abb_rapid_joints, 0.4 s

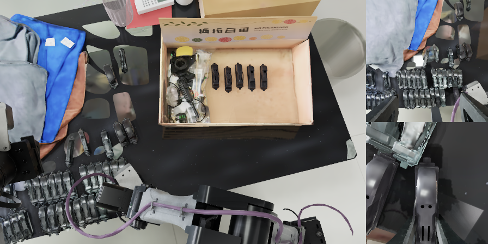R joints 65 119 64 -26 7 38, 181 101 21, 18 8 -98, 43 -90 0, 18. L joints 13 75 92 -78 6 11, 282 275 364, 48 -1 -88, 1 -100 1, 56. Camera 96 5 1005, 27 -6 -96, -21 -98 0
T_ROB_R: MoveAbsJ [64.6,119.4,64.4,-26.3,7.3,38.2], vmax, fine, tool0;
T_ROB_R: g_MoveTo 17.6;
T_ROB_L: MoveAbsJ [12.8,75.4,91.7,-78.2,6.5,10.6], vmax, fine, tool0;
T_ROB_L: g_MoveTo 56.3;

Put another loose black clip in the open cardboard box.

T_ROB_R: MoveAbsJ [64.7,113.5,67.6,-35.5,7.7,38.2], vmax, fine, tool0;
T_ROB_R: g_MoveTo 13.2;
T_ROB_L: g_MoveTo 45.8;
